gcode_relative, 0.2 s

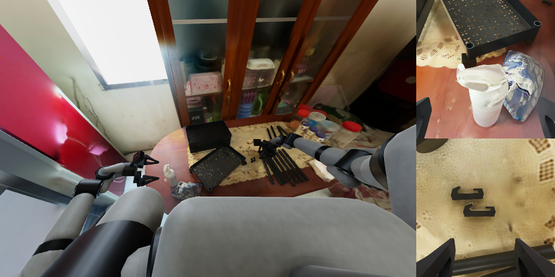R 534 -284 55, 5 33 -94, 99 -15 0, 49. L 351 317 173, 26 -83 -50, -95 -30 0, 89. Base. Camera 65 60 691, 70 1 -72, 1 -100 0

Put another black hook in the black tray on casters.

T1 G91 G1 X-0.7 Y-0.2 Z-4.6 A0.0 B0.0 C0.0 S49.8
